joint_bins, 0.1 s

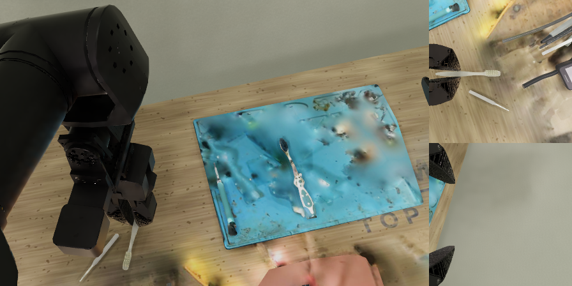R joints -4 -7 -30 -148 10 69 56, 483 -343 260, 94 24 -24, 25 -97 1, 92. L joints -97 5 -109 -40 -56 -79 -16, 515 77 57, -2 -3 -100, 51 86 -4, 8. Camera 162 94 761, 52 -20 -83, -37 -93 0

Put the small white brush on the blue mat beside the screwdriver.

128 128 128 128 128 128 128 255 132 128 129 140 152 127 108 0
